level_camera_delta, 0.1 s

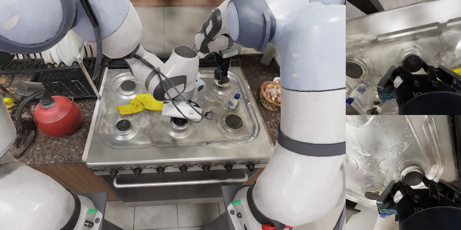R 277 667 727, 22 97 -13, 53 0 85, 63. L 47 666 465, 0 100 0, -99 0 12, 63. Camera 719, 2 80 59, 100 -3 0

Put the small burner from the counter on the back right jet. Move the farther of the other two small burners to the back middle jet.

R500513500500500500460 L501513500500500500459
